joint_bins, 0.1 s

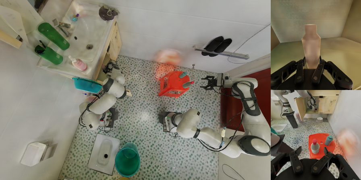R joints 56 -67 -93 -121 -21 105 -97, 402 -651 645, 18 73 -66, 97 -23 0, 89. L joints -55 67 50 -112 59 153 -149, 634 527 432, 41 83 -37, 89 -45 -1, 53. Camera 72 -1 1550, 23 5 -97, 7 -100 -3

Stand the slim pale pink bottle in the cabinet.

128 125 126 127 125 130 128 254 128 128 128 128 128 128 128 38
